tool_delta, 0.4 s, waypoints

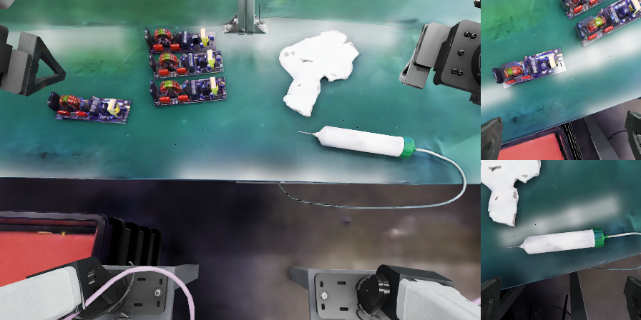R 260 311 211, 6 93 36, 95 6 -30, 90. L -298 302 243, 10 91 39, 95 2 -31, 90. Camera 567, -2 95 33, 100 2 0

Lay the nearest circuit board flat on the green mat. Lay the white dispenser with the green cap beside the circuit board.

R486501566480497564500 L499468586479493563500
